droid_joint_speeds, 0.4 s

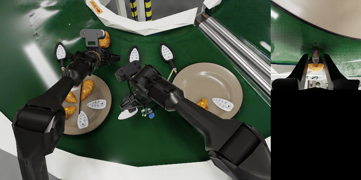R joints 49 131 -117 -6 69 19, 367 56 49, 22 9 -97, -50 87 -4, 79. L joints -11 126 -92 19 20 -25, 572 221 21, 66 -1 -75, 1 100 0, 29. Camera -12 -6 856, 46 10 -88, 4 -99 -10

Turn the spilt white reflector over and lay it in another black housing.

[0.12, 0.27, -0.44, 0.01, -0.07, -0.01, 0.07, 0.10, -0.13, 0.07, -0.02, 0.06, 0.01, 0.46]
